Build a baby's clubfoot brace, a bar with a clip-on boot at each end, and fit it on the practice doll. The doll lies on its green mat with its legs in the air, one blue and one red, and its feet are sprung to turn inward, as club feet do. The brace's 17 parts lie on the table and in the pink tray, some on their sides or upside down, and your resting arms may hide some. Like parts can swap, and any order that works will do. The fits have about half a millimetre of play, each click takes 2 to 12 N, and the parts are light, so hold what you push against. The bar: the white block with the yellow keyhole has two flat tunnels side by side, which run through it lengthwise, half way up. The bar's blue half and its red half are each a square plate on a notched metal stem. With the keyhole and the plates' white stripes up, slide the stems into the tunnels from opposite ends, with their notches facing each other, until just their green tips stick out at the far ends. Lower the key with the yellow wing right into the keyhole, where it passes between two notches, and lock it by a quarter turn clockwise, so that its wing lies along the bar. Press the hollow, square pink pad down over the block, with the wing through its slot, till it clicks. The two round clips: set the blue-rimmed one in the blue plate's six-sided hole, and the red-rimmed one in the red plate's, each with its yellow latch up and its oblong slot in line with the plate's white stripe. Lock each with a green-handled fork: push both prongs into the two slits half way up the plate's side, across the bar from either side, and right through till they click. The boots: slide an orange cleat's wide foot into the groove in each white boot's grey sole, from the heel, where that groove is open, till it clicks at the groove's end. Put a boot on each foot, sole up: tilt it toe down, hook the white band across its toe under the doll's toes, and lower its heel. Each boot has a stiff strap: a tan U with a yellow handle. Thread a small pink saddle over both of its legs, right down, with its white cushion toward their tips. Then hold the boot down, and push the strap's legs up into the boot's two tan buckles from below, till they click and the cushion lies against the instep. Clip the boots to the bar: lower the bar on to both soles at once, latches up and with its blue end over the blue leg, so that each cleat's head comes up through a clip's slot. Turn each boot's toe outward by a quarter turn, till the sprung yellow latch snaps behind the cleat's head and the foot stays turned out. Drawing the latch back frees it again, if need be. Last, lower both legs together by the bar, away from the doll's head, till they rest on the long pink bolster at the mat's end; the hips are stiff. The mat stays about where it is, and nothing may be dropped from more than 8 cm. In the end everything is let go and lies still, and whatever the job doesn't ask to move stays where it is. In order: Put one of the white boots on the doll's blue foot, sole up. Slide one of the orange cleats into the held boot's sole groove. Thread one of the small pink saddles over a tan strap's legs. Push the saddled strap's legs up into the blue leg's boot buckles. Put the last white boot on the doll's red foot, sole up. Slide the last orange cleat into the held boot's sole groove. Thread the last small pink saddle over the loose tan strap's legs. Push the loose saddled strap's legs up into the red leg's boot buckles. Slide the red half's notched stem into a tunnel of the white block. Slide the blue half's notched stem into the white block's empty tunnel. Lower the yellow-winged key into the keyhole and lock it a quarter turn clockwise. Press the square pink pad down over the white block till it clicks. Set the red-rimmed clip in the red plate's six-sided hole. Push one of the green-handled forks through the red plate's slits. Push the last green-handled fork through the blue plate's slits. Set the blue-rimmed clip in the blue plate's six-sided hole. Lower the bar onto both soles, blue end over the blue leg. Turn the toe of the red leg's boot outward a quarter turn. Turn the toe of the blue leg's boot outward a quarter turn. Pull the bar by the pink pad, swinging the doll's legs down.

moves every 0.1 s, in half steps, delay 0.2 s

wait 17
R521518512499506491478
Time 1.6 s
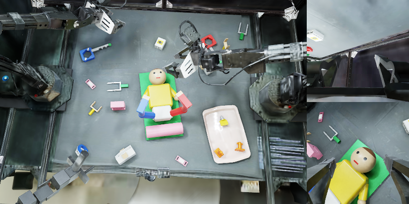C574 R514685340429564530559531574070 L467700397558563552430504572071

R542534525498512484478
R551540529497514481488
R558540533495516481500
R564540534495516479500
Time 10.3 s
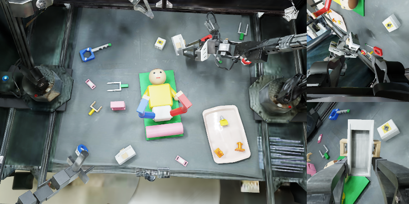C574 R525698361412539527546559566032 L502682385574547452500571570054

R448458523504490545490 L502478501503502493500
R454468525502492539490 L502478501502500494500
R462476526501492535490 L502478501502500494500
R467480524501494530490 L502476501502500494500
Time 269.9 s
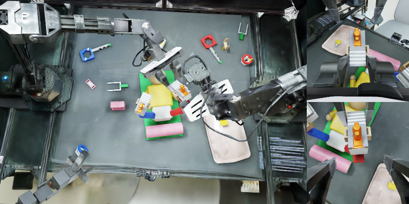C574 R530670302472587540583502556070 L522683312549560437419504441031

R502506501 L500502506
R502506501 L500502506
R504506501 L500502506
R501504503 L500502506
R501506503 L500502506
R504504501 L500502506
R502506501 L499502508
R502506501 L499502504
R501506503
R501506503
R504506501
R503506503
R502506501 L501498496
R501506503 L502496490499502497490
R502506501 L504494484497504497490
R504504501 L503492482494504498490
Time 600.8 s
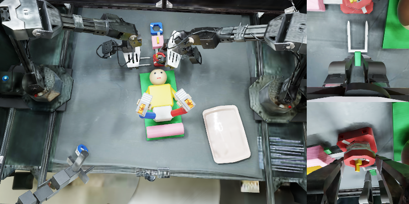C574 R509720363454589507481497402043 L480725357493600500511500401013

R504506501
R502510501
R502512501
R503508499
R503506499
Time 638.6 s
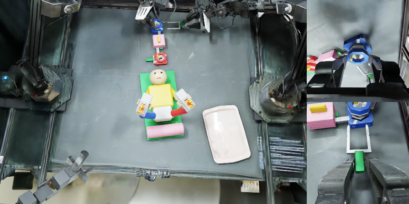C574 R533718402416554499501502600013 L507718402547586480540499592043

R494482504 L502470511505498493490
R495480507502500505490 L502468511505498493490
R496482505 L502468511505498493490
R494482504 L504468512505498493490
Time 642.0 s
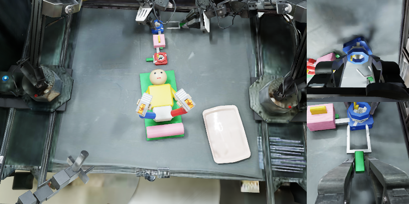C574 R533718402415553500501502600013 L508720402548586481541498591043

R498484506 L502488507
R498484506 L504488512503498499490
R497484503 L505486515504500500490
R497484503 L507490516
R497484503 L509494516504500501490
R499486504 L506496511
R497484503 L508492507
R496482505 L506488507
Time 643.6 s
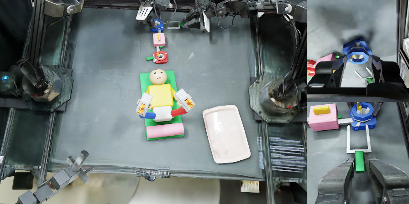C574 R533718402415553500501502600013 L508721404546587482542497591043

R497486501 L505492504
R497484503 L505492504
R497484503 L505492504
R499486504 L503494503
R497484503 L505492504
R497484503 L504494501
R497484503 L504496501
R497484503 L502496501
R497484503
R497484503
R497484503 L502496501
R499486504 L501496503
R499484504 L501496503
R497486501 L502496501
R497484503 L502496501
R497486501 L501500496
R497486503 L500504494497500501490
R499484504 L500508489
R497486503 L501510487
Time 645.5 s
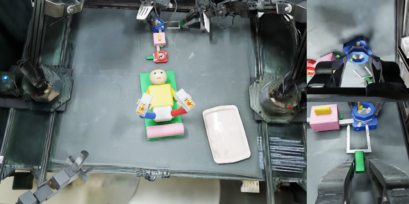C574 R533718402415553500501501600013 L508720404547587482541496591043

R499486504 L500514485497502503490
R499486504 L500516485
R497486501 L498516484
R497486503 L499512487
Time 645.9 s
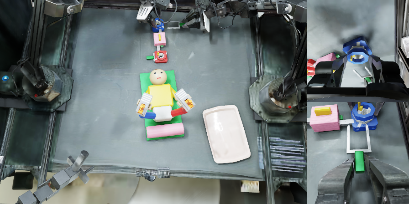C574 R533718402415553500501501600013 L509720404547587482541496591043

R497484503 L499512487
R497486501 L499512487
R499484504 L498510489
R497486501 L499512487
R497484503 L499512487
R497486501 L499510487
R497484503 L499512487
R497486503 L499512487
R497484503 L499512487
R497486501 L499512487
R497486503 L499512487
R497484503 L499512487
R499484504 L498510489
R497486503 L496512488
R497484503 L498510489
R497486503 L499508487
R498484506 L499512487
R497486501 L498510489
R497484503 L499506487494504504490
R497484503 L499502487492506505490
R497484503 L501502487494504504490
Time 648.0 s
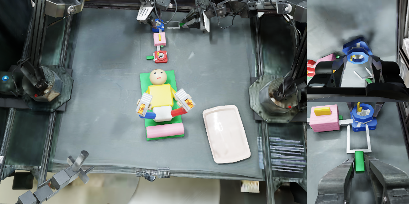C574 R533718402415553500501501600013 L509721404546587482541497591043

R499486504 L501502492
R497484503 L502504494
R497484503 L501504496
R497484503 L502504494
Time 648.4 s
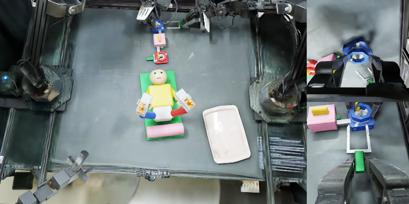C574 R533718402415553500501501600013 L508721403544587479543500590043

R497486501 L502508494
R497484503 L502510494
R499486504 L502510494
R499488502 L500510494
R499486504 L501508492
R499486504 L500508494
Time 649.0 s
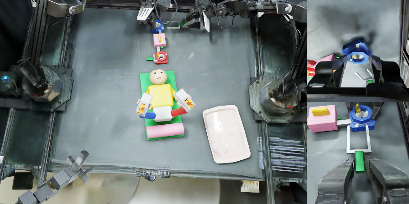C574 R533717402415553500501502600013 L508722403545587479542500591043

R499486504 L498508493
R499488504 L498508493
R499486504 L498508493
R499486504 L501506492
R499488504 L501508492
R499486504 L500506494
R499488504 L500506494
R499486504 L498508493
R497486503 L501504492
R499486504 L501506492
R497486503 L500506494
R499488504 L499508491
R499488504 L498506493
R499486504 L498508493
R497494507502498501490 L498506495499508502490
R496502511503496499490 L501502496500512500490
R495508513503496497490 L501502496500510500490
R498512512
R495508513501498496490
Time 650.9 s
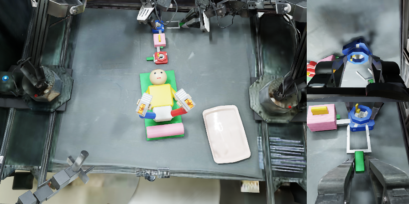C574 R533718402416554499499501600013 L509722403544587478545500589043

R495508513
R496508511503496497490
R496510511
R495502509
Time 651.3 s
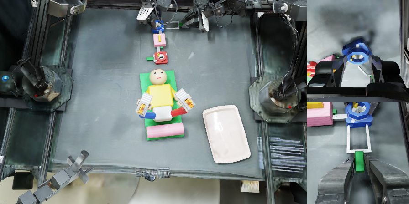C574 R533721404417556498498500600013 L509722403544587477546500589043

R495496507
R496494505
R496492505
R496494505
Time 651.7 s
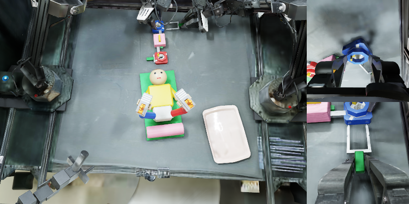C574 R533722405418557498497500600013 L509722403544587477547500588043

R496494505
R496494505
R496494505
R497494503
R497496501
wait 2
R496500499
R494504500500498500490
R494508500
R494510500498496499490
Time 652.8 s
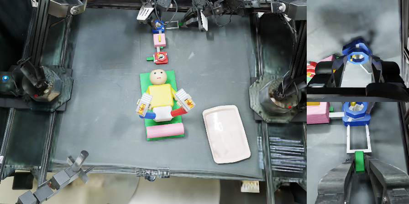C574 R532722405417556498497499600013 L509722403544587477547500588043

R493506497
R495504496
R496500499
R497502497
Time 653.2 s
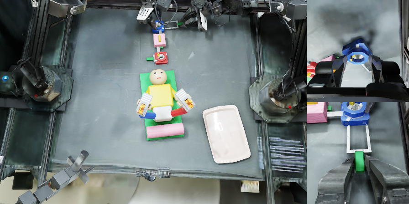C574 R532723406417556497496499600013 L509722403544587477547500588043

R497502497
R498502495
R496502494
R498502495
R498504495
R498500495
R498502495
R498500495
R498502495
R496502494
R495502492500498500490
R495502492
R497502492
R498504493
R498504493
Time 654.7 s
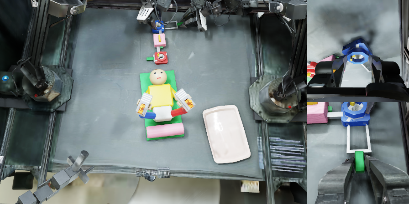C574 R531723406417556496495499600013 L509722403544587477547500588043

R499504491
R500504494
R498504493
R498506493
R500504494
R500506494
R500504496
R499504491
R500504494
R498504493
R498504493
R497504490
R497506490501496498490
R497506492
R495506492
R494504493
R491502495
R491502496
R489504496499500502490
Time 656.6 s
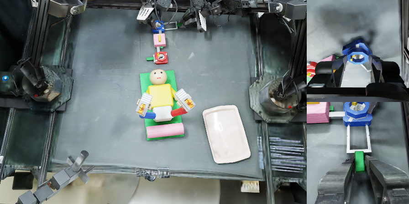C574 R531723405418557496494499600013 L509722403544587477547500588043

R486506497
R484504496500498504490
R488504498
R493502497
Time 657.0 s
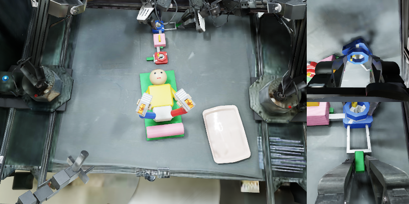C574 R529724405417556496495500600013 L509722403544587477547500588043

R495500496
R495500496
R495502496
R495502496
R495500496
R497502497
R496502494
R497500497
R495502496
R495502496
R497502497
R495500496
R487504495500498504490
R480506496501500509490
R470504495500500511490
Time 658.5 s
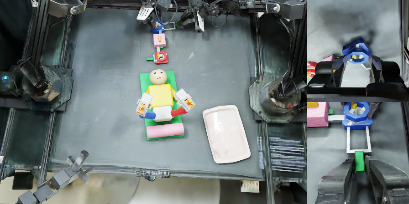C574 R528724405416554496494499600013 L509722403544587477547500588043

R467504496499500508490
R465502495
R467500496
R467500496
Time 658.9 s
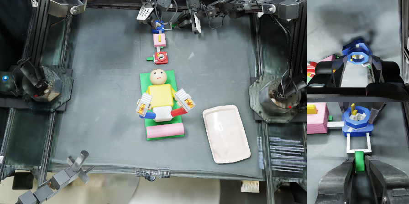C574 R524725405414550496495500600013 L509722403544587477547500588043

R469500497
R476500495
R477500498
R480500496
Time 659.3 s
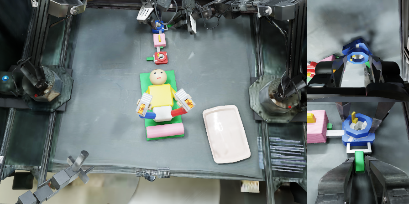C574 R519725404413550495494499600013 L509722403544587477547500588043

R482502497
R482500497
R482500497
R480500496
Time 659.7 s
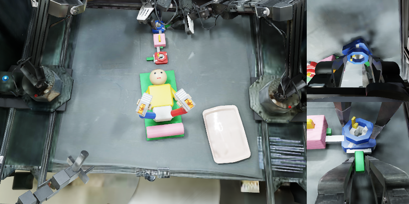C574 R517725404413549496495499600013 L509722403544587477547500588043

R483500493 L501504496
R484500492 L502500494
R485500490 L504500495
R485500490 L504500495
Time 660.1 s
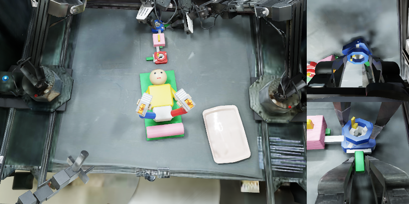C574 R516725405413550496495499600013 L508722403544587477546500589043

R485500490 L504502495
R487500490 L504500495
R487498490 L505500493
R487500490 L505500493
R487500490 L505500493
R487498490 L505500491
R487500490 L505500493
R487500489 L507500492
R488500491 L505500493
R488500491 L505500493
R488500491 L505500493
R493500495500498500540 L501500496500500500526
R500500500500500500540 L500500500500500500526
R502500501500500500540 L500502500500500500522
R506500502500502500529 L501498498500500500505
R505502504500502500515
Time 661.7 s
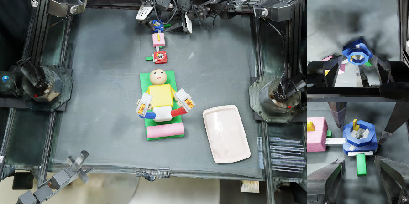C574 R515725405413549496495499600048 L508722403543587477546500589065

R507502503500500500506
R530488505 L492474499
R555472508 L480452501
R558458505510508495500 L464430499
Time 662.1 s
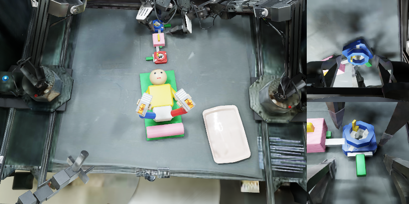C574 R515725404413549496495500600070 L508723403543587477546501589067

R551444507522518494500 L452412501503496499500
R525452497528518489500 L436422492500494500500
R511466489527518487500 L431434484499492502500
R498476484521514489500 L437450484499492502500
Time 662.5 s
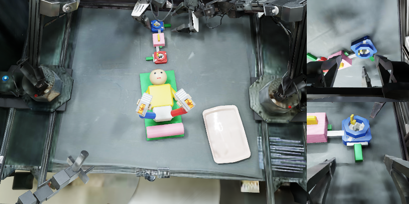C574 R522720406415552504500493600070 L502714401542587476547502588067

R498478484520514486500 L436454482500492500500
R500478485521516485500 L431456478500490500500
R499478487521514485500 L436458482500490500500
R497480486521512485500 L437460480500492500500
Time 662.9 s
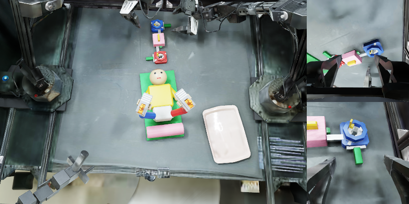C574 R521716404420557519508479597070 L491707397541588476544504590067

R496480488522512483500 L430464475497490501500
R498482489520512482500 L435468479500490500500
R497482486518512481500 L431468478500490500500
R497484486517512479500 L428470476500488500500
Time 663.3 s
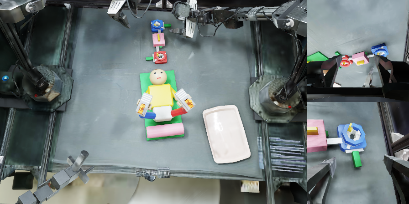C574 R519714402427560533513465593070 L480701393542588477539505592067

R498484489514512480500 L435474479500488500500
R494482487513512477500 L431476478501488498500
R491474490514512475500 L428478474501486498500
R488472493513510477500 L433482478503486499500
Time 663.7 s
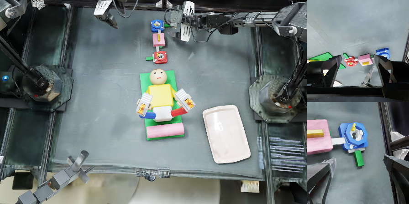C574 R518713399439566543514455588070 L469696389544588480534505594067

R487472489506512479500 L432484476503486499500
R488474491503514475500 L429484472503484499500
R488480491502512477500 L434488476503484499500
R486486486496512473500 L458496486500490500500
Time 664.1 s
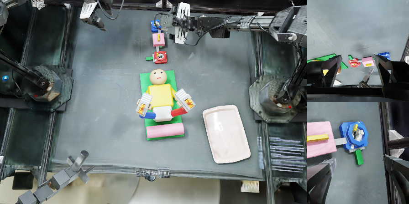C574 R516711397453572551512448584070 L458692384546587485526503596068

R488496482490512466500 L483502495
R486498480482512465500 L493506497
R485500477477512465500 L496508500
R483500476471508469500 L496506500
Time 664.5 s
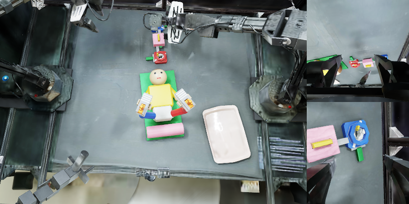C574 R513709394470580551509449586070 L452690382548587489522501598068

R485502477468504472500 L496508500
R486500482466502478500 L496506500
R486502486465500480500 L496508500
R489502489466498482500 L496506500
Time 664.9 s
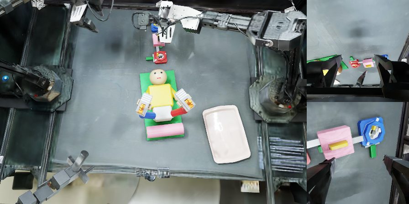C574 R510710389488592536504464593070 L451690381548587488522501598068

R494502498470496488500 L495506502
R499500504474496490500 L496508500
R499498502475496492500 L497506501
R498496499474494494500 L497506503
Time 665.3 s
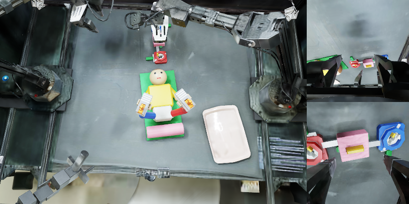C574 R507711385497599516498484599070 L451690381548587488522501598068

R498496499476492495500 L497506501
R502494507486496499500 L495506502
R506494513 L495506502
R507492516 L497506501
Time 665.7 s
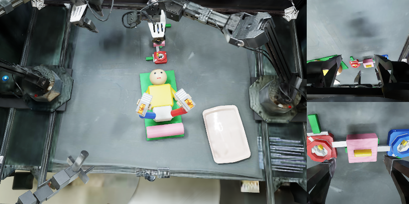C574 R506712382501600501494499600070 L451690381548587488522501598068

R508494514 L497506501
R508494514 L497506501
R507494516 L497506501
R508494514 L497506501
R508494514 L497506501
R507494516 L496506500
R507494516 L497506501
R506494513 L495506502
R507492516 L496508500
R508492514 L497506501
R508492514 L495506502
R508494514 L497506501
R508496514 L497506501
R507492516 L497506503
R508492514 L497506503
R509492516 L495506502
R508494514 L497506501
R508494514 L497506501
R512510518502498501500 L495506502
R517520524503498503500 L497508501
R519524522 L497506501
